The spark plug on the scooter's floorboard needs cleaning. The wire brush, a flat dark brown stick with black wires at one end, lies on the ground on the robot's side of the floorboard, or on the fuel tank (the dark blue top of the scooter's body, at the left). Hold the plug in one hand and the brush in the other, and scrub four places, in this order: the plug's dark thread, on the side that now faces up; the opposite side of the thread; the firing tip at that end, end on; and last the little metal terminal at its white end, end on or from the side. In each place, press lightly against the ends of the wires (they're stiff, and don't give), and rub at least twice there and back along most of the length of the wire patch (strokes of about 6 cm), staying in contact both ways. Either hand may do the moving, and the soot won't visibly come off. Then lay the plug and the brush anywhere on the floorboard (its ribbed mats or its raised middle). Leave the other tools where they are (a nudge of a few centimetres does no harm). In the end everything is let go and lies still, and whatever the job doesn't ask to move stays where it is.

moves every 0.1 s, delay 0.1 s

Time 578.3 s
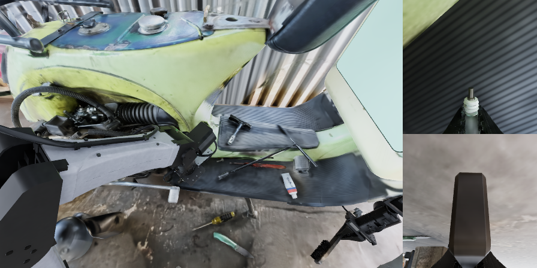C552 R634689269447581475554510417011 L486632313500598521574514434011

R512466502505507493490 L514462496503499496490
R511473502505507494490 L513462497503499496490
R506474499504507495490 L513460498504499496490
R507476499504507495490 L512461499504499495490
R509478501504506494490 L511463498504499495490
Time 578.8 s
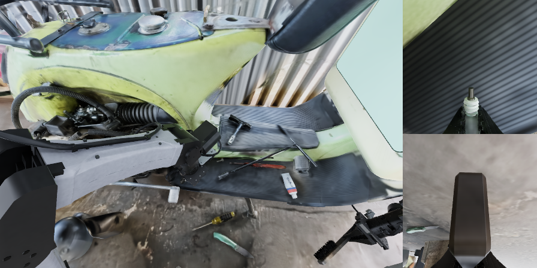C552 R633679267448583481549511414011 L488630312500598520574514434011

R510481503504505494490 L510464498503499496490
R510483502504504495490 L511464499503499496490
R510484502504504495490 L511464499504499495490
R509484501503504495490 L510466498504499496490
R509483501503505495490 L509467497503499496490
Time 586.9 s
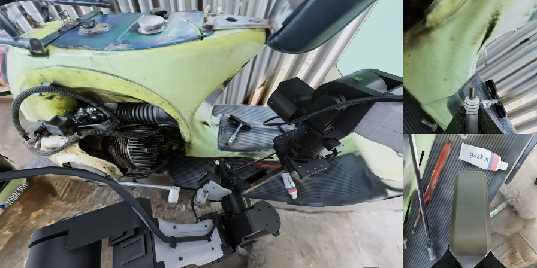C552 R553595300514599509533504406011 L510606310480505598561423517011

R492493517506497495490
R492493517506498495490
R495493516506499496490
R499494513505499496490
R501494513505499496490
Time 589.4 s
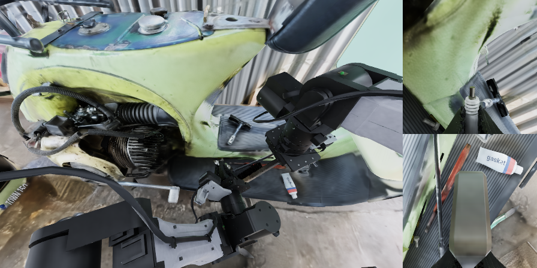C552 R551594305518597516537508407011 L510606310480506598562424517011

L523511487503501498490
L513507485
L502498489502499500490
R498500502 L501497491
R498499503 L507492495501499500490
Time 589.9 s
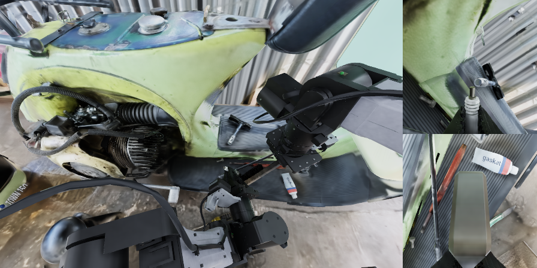C552 R551594303519597514537506407011 L517610307483505599562423514011

R498499503 L513486499501499501490
R498500503 L522476504500500500490
R497500503 L529470508499501500490
R497500503 L527471509499502499490
R498500503 L522472508
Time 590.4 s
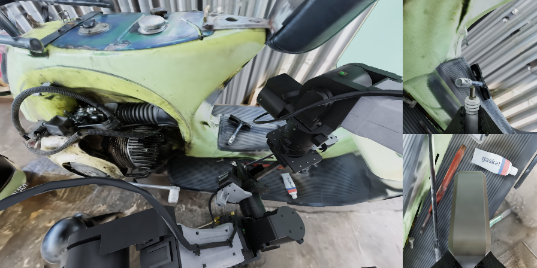C552 R551594303519597514537506407011 L523603308482504598563423514011

R498500502 L505491501499500500490
R498500501 L493506495500499501490
R498500501 L485515489501498499490
R498500501 L480521485
L475527484501498501490
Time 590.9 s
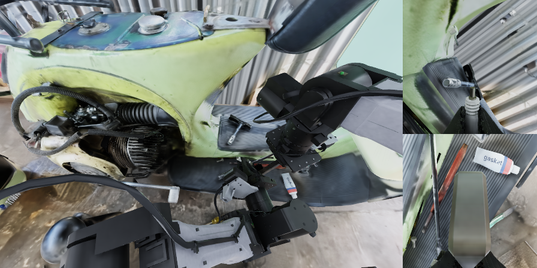C552 R551594304518597514537507407011 L524602309481504598561422515011

L473527483
R501499501 L476525485501501502490
R502499502 L479523486500502504490
R503498502 L497503493500503501490
R503498502 L514485499500503500490
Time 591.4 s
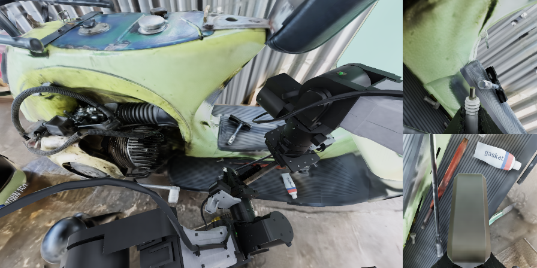C552 R550594303516598513537506407011 L516611306480504598562423516011

R503498502 L526472505499503501490
R503498502 L535462510499504499490
R501499501 L535461510499504497490
R498499501 L529466509499504497490
R497500499 L510487501499502500490
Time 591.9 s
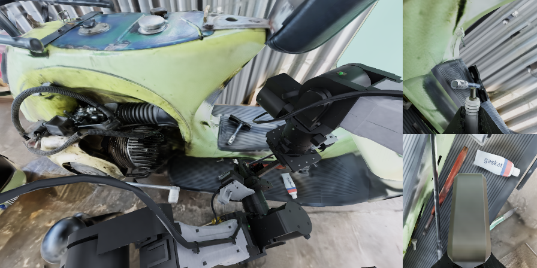C552 R551594304520597515536507407011 L524602309480504598562423515011

R497500498 L496503494500500501490
R497500498 L486515488501499500490
R498500498 L481522484501499500490
R499500498 L476527482
L475527482
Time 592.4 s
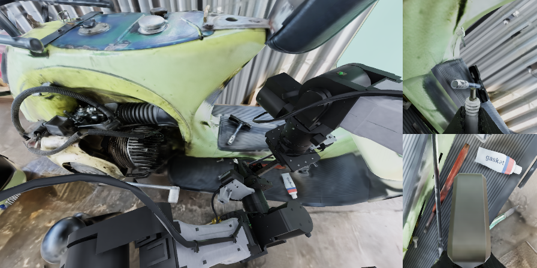C552 R551594304518597515537507407011 L522604309480504598562423516011

L477524484501501501490
R502499500 L480520487500502501490
R502499501 L497500493
R503499501 L513483499501503499490
R503499501 L526469505500503500490
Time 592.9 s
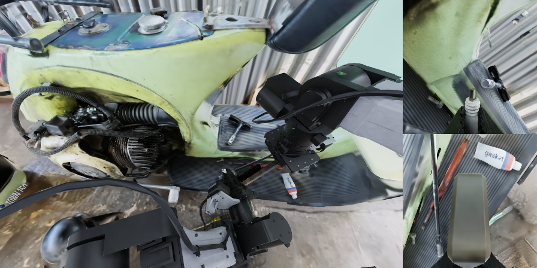C552 R550594304516598513537507407011 L515612306480504598562424516011

R503499501 L535459510500504498490
L536457511500504495490
L530463510499504496490
R498501499 L512484502499502499490
R498501498 L499500495500500500490
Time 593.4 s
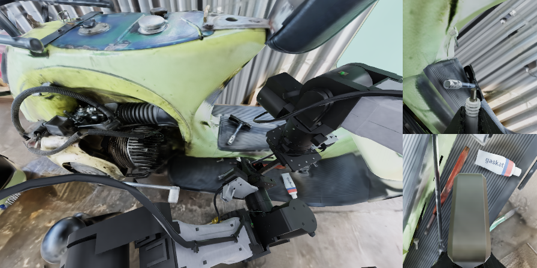C552 R551593305519597516536508407011 L525600310481504598562423515011

R498501497 L490511490500499501490
R498501497 L486515488
R498501497 L485518486500500504490
R499501498 L485517486500500504490
L487512487501500503490
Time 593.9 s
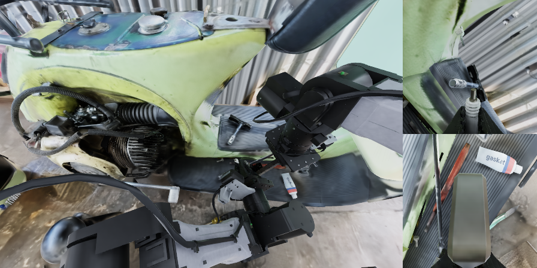C552 R550594304518597515537508407011 L523604309480504598560422516011

L488510488
L489508489
R502500501 L490506490
R502500501 L489505491501500502490
R502500501 L487505491
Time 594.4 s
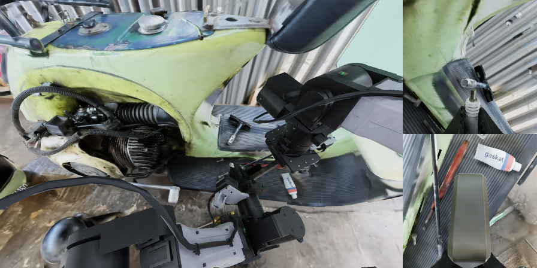C552 R550594304517598514537507407011 L520607308480504598559421515011

R502499501 L489503492
R503500501 L492500493
R503499502 L494498494
R503500501 L495498494
R502500501 L495498494
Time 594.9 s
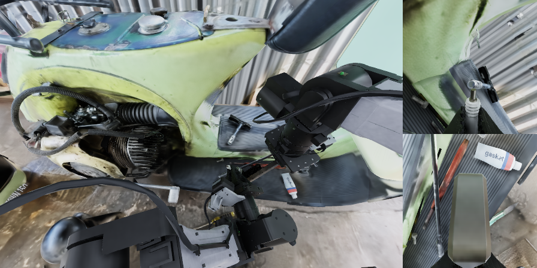C552 R550594304516598514537507407011 L518608307481504598560422515011

R502499501 L495498494
R502500501 L496499495
R502500501 L497498496
L498498497
L498498498
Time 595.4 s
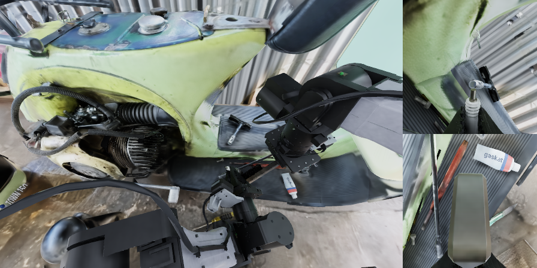C552 R550594303517597514537507407011 L518608306481503598561422514011

R501500502 L498498498
R500500502 L498498498
L499498499
R500500502 L499498499
R500500502
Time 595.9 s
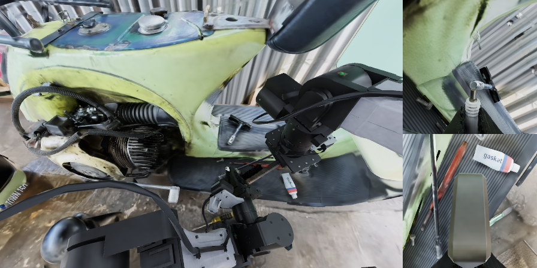C552 R550594303518597514537506407011 L517608306481503598562423515011

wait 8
R500500502 L498498507499500498490
R499500502501499500490 L496498514
R499499504503496501490 L492496518498499498490
R498499505504493501490 L489495521497499498490
R498499503506488502490 L486494517497500499490
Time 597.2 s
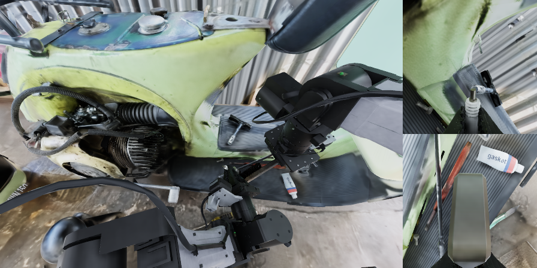C552 R550594305517597517538509408011 L515607307479503598561423516011

R498499499507484502490 L486494512497502499490
R498499495508481502490 L486496507497503499490
R497500489506477502490 L487498506497503500490
R495502487505474501490 L488499504497504500490
R493502488505472501490 L487498503497504500490
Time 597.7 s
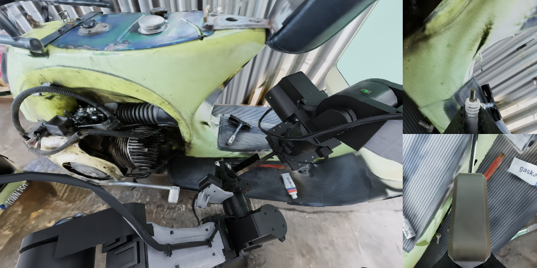C552 R550592310511592538548529417011 L509602307477503597560422517011

R491503489506471500490 L487498502497504500490
R489503489507470500490 L489497501498504499490
R487503489508470501490 L491498500498504499490
R484503490509469502490 L491500499498504499490
R481502491509468503490 L492499501498504499490
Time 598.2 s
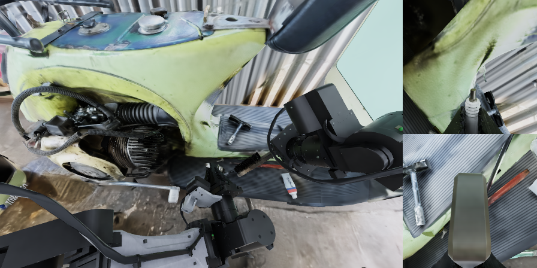C552 R550591311501583556566541437011 L502600304478504598562423517011

R478502491510467503490 L492498502498504499490
R476501492511466504490 L494498503498503498490
R474501492511465504490 L496499504498503498490
R473499493512464505490 L498500505498503499490
R470498493513464505490 L497503506498503500490
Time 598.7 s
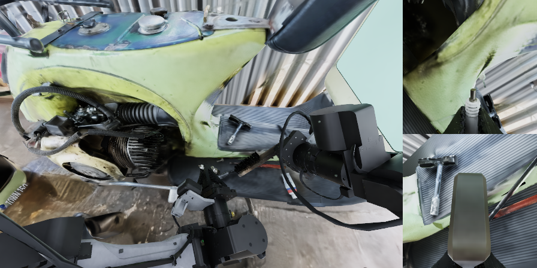C552 R549590312485572568577552463011 L498597302480503598560422515011

R470497492514463505490 L499505508497503501490
R469496491515463505490 L501504509497503500490
R470494490517463504490 L503502510497503499490
R470494489518463504490 L503503511497504499490
R469492488519462503490 L503505511496504500490
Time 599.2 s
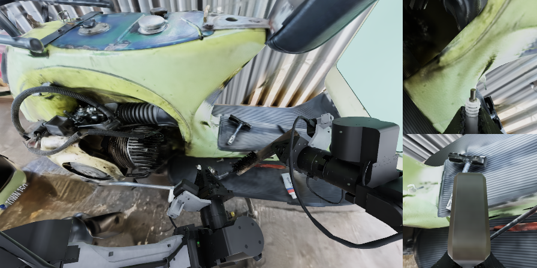C552 R548591314468560573581558489011 L497596301480504598561422515011

R469491488520463502490 L502505511496504500490
R468488487521463502490 L501505510497504500490
R467487486521463503490 L501505509497503500490
R466486487521463503490 L500505507497503501490
R465487487521463503490 L501502506497503500490
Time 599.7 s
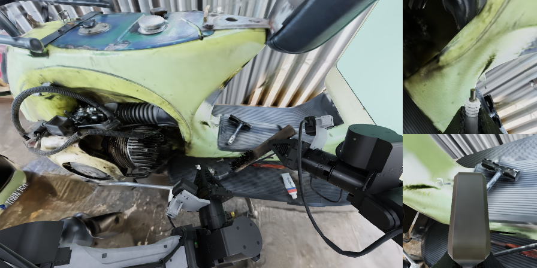C552 R545588315446541574578557525011 L496596301481504598561422515011

R464488487520463503490 L500501504498503501490
R464487485520463503490 L498502503498503501490
R465485484520463503490 L498503501498503502490
R466484482521463503490 L500499500499503501490
R468484481521463503490 L500497500
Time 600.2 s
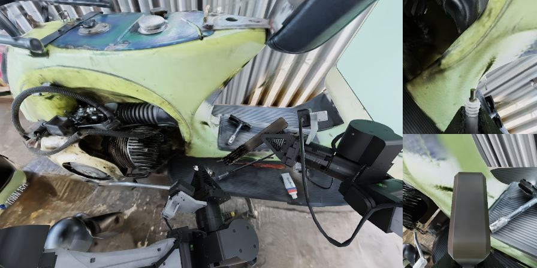C552 R539585318428524565566551555011 L495595300482504598563423515011

R470482480522463503490 L499497500500501500490
R473482480522464503490 L499498502
R475480480523464503490 L500499503501499500490
R479483481520469502490 L501501508
R482487481516474501490 L502504511501497500490
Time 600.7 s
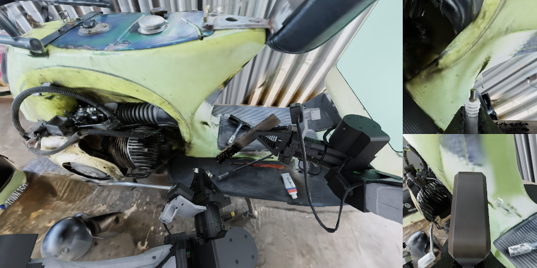C552 R533582319412510547547540578011 L495593298484503599563423513011

R486492481512478500490 L504508514500497501490
R488495482509481499490 L505512516500497502490
R489499484507483499490 L506513517499497502490
R490501485505483498490 L507511519499497501490
R491502485504484498490 L506508517
